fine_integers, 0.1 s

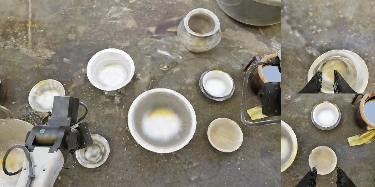R 273 -274 307, 49 0 -87, -1 -100 -1, 26. L 247 213 99, 25 2 -97, 28 -96 5, 16. Camera 57 34 825, 42 -2 -91, -5 -100 0
27327,-27427,30730,-30370,179,-7937,2563,24674,21331,9931,30699,4532,3970,1630

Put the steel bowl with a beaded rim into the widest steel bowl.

27336,-27423,30752,-30366,180,-7949,2602,29581,20092,10801,28708,5631,4821,1602
